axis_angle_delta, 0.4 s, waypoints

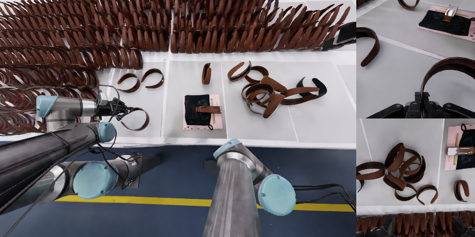R 374 -368 431, 48 -1 -88, 1 100 0, 87. L 319 303 81, 29 -58 -76, -89 -46 1, 6. Camera 107 6 644, 29 5 -95, 7 -100 -3

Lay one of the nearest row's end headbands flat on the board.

left position: 0.5 -2.9 -2.0; rotation: -0.99 0.07 0.09 0.9; gripper: 0.0
